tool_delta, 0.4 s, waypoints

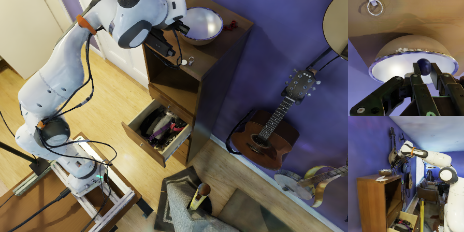R 31 609 691, 42 75 52, -76 -2 65, 20. Camera 1327, 0 89 45, 100 0 0

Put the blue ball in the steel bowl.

R461486556502504499480
